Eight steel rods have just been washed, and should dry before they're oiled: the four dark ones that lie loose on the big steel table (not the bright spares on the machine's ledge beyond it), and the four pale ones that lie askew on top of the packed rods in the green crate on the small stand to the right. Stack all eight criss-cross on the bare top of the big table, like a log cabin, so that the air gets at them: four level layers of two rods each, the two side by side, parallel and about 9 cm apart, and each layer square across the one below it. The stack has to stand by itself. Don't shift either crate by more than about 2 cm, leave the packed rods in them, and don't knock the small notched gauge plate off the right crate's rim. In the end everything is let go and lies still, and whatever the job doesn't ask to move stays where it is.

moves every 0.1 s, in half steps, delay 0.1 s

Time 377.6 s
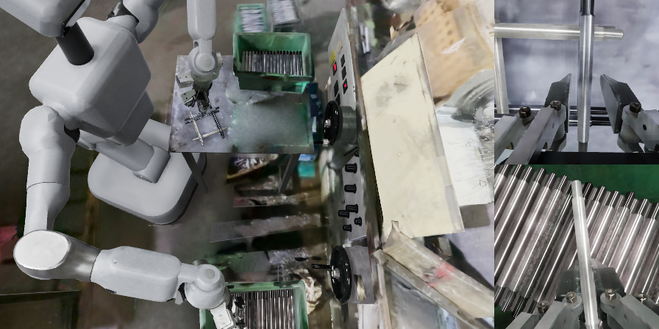C569 R496759216527590467414507450012e388669257 L452767405484598494460499591027e466631477

R503448501 L507464510499500498513
R507418501498500496490 L509452520497500499513
R512382503496500491490e473494495 L517448547495496498526
R510366507495498489490e468496493 L525450572493492494520
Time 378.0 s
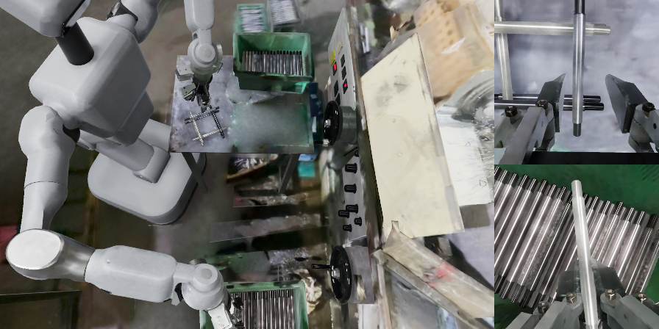C569 R494749215526590466414506450012e386666257 L454759408484598493460500591040e457631486

R507364534497494488490 L526456594486484493529
R500366557497492493490 L527462606480480490521e307626678
R494400597497484495490 L523468597477476489519e285542598
R489434624499476494490 L527468600475474485511e274462526
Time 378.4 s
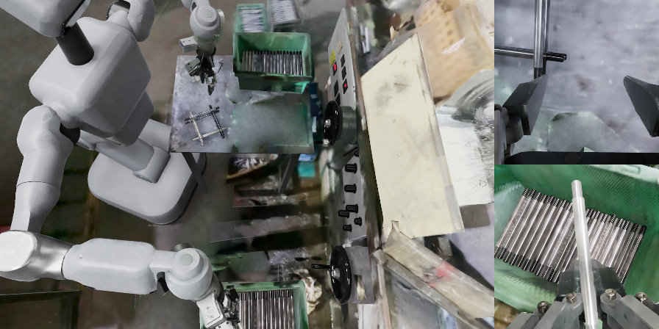C569 R493726224531588465416508446012e380664256 L459751427490598483451510587071e429641512

R481480639501468497490e454516491 L527474596477472484506e296444493
R478500638501464497490e458522491 L522478585481474487500e336460479
R475518642502462499490 L512488554489484494500
R475522642502460499490 L507496530495492498500
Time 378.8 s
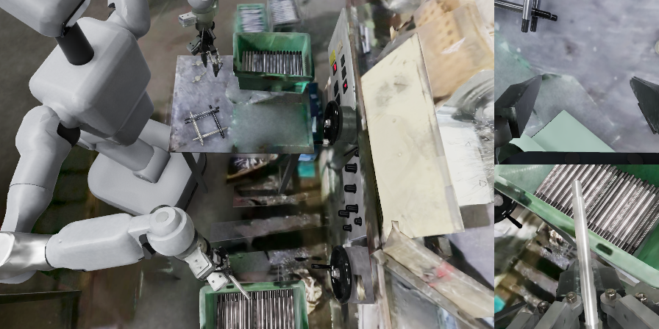C569 R489723250538588473430509429012e371665255 L463747442502595469442526577079e397634513

R476522643501460502490 L505498515
R473522641501462502490 L503500507
R473522642501462502490
R473522641501462502490
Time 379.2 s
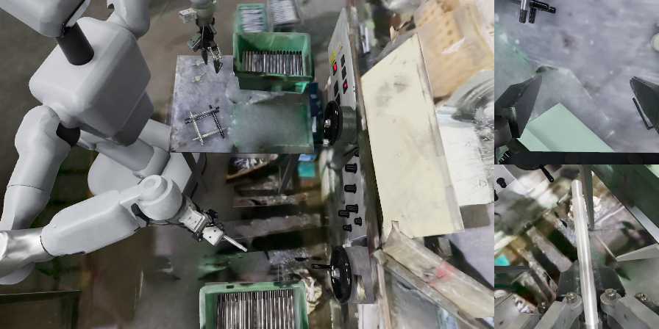C569 R483729278543589485451509413012e368667254 L464747445503595468440528575079e393633512

R473520642501462502490
R471520641501462502490
R469522642501462502490
R469522642500462500490
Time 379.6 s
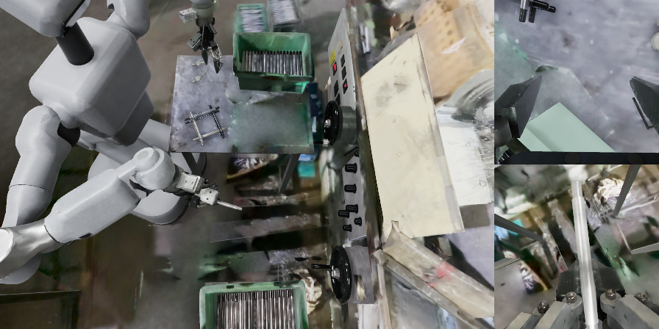C569 R477734306543590497475509404012e372667255 L464747445503595468440528575079e393633512

R469522642502460499490
R468522640503460501490
R467522639503460501490
R468522640502460499490
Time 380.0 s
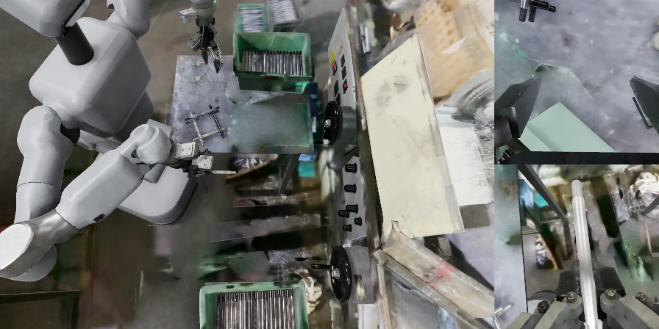C569 R470739334541591510502510401012e383665257 L464747445503595468440528575079e393634513

R465524642502460499490
R465524642504460500490 Le501510506
R466528635504466500490 Le501510506
R469534629504472500490
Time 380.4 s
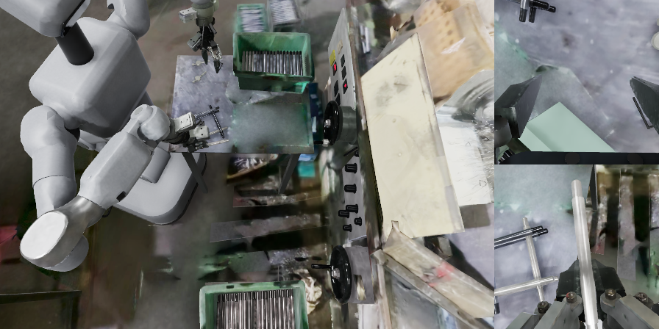C569 R464744362537590522528512405012e400665262 L464746445503595468440528575079e393634513

R475540607503480501490
R483542583503488501490
R494536545
R500530520
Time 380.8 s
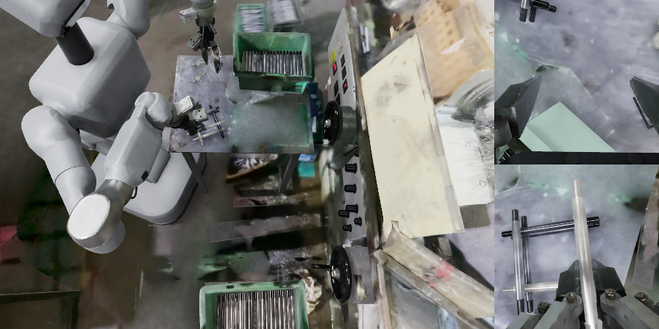C569 R459752381534590528539514409012e417668271 L464746445504595468440528575079e393634513

R503514507
R501504506
R502498504
R503498503
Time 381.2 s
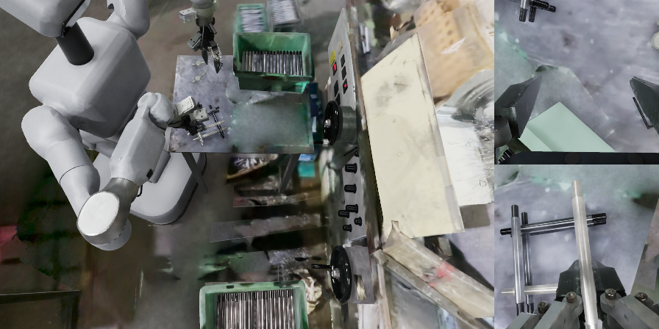C569 R459755382534590528540514409012e420670273 L464747445503595468440528575079e393635513

R503498503
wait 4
R504514505
R509530509
R504548509
R502554510
R498546505
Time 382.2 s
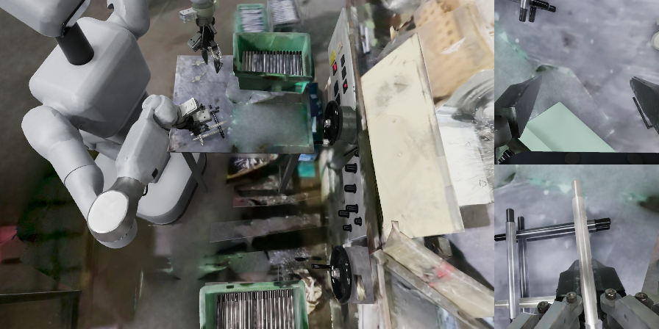C569 R462761384535589529540514409012e422673275 L464747445503595468440528575079e393635513

R497534503
R498520501
R497512499
R499504498500498500517
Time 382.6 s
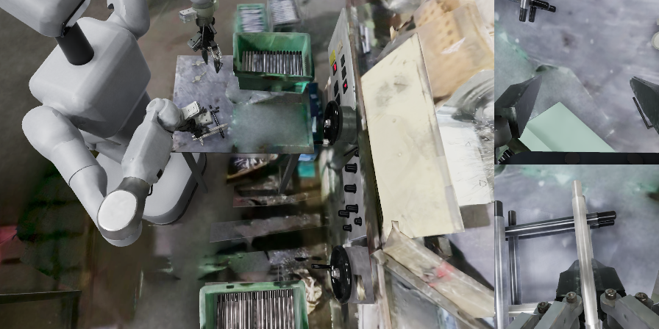C569 R462766385534590529540514409012e424677276 L464747445503595468440528575079e393635513

R499502498500498500517
R500502496498500501514
R500502496498500501505
hold
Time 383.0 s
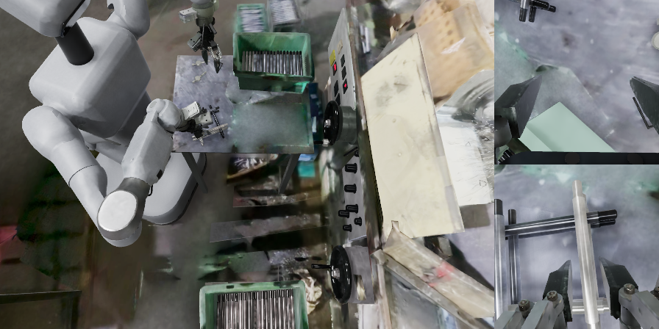C569 R462767385534590529540514410027e424677276 L464747445503595468440528575079e393635513

hold
hold
R497490499
R495480498
R495456485502502499519
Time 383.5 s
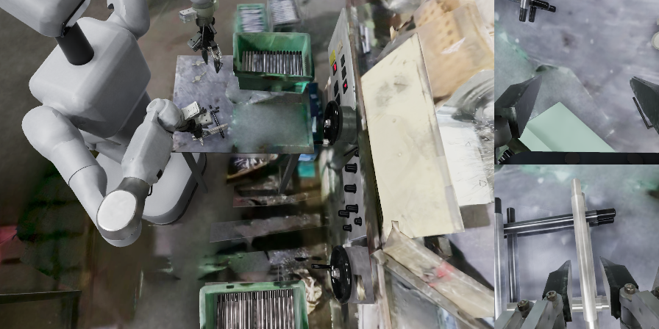C569 R461766385533590529540514410028e423676275 L464747445503595468440528575079e393635513

R493440470501502497519
R503434430502508495533
R507440400501514493523
R511450382502526490528e367498427
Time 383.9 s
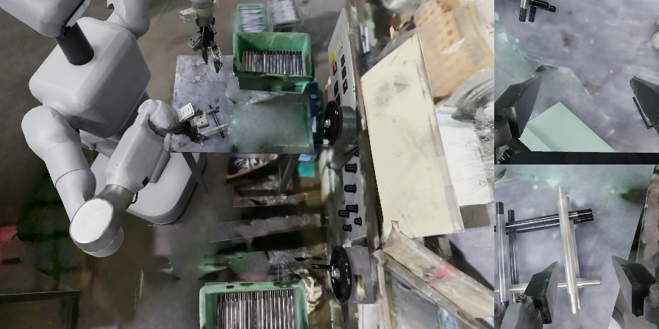C569 R460756375535589528537514408056e412671268 L464747445503595468440528575079e393635513

R510456383504530489518e361510439
R507466400503526492512
R508472417503524492500
R506482446502514495500
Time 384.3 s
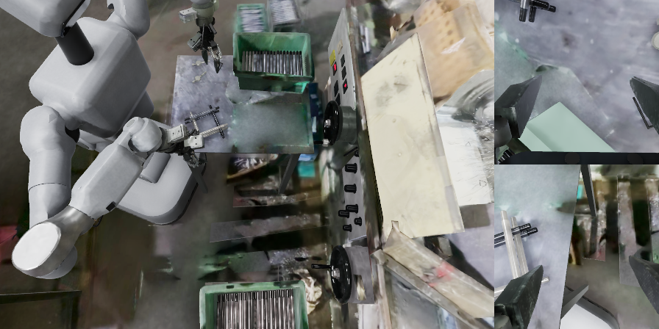C569 R462748353545587522520514403079e388671257 L464747445503595468440528575079e393635513

R504490465501508497500
R502494486
R501496497
hold
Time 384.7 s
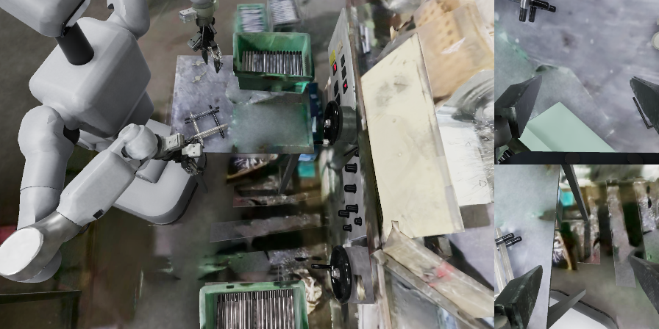C569 R463747347547586520515514402080e380672255 L464747445503595468440528575079e393635513

hold
hold
hold
hold
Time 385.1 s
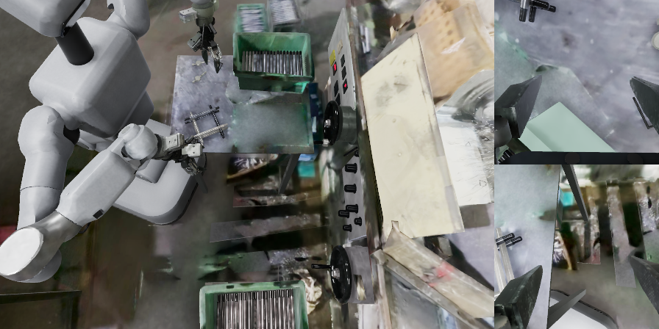C569 R463746347548586520515514402080e380672255 L464747445503595468440528575079e393635513

hold
hold
hold
hold
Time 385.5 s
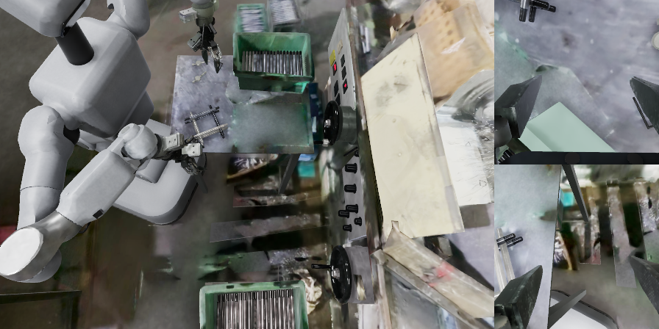C569 R463746347548586520515514402080e380672255 L464747445503595468440528575079e393635513

hold
hold
hold
hold
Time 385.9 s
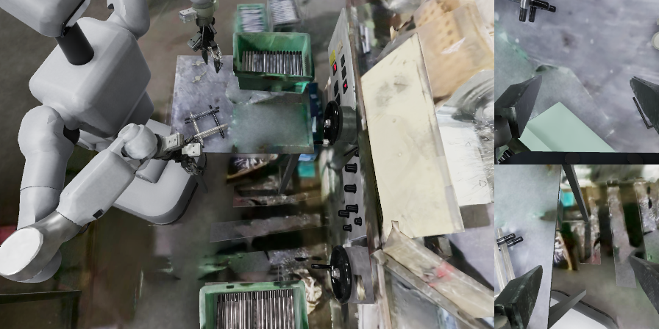C569 R463746347548586520515514402080e380672255 L464747445503595468440528575079e393635513

done
